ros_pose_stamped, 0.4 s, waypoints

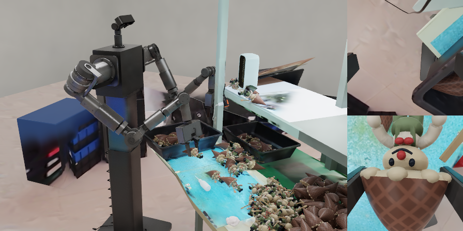R 499 -153 125, 24 -11 -96, -38 -93 1, 59. L 448 417 146, -2 0 -100, -1 -100 0, 80. Camera 938 -1679 910, -32 88 -34, 94 34 0
right_pose: {position: {x: 0.4985, y: -0.1533, z: 0.1249}, orientation: {x: 0.973, y: -0.191, z: 0.129, w: 0.029}}
right_gripper: {position: 0.0585}
left_pose: {position: {x: 0.4475, y: 0.4168, z: 0.1461}, orientation: {x: 1.000, y: -0.005, z: -0.009, w: 0.002}}
left_gripper: {position: 0.0800}

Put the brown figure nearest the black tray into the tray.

right_pose: {position: {x: 0.4986, y: -0.1534, z: 0.1382}, orientation: {x: 0.972, y: -0.191, z: 0.132, w: 0.027}}
right_gripper: {position: 0.0172}
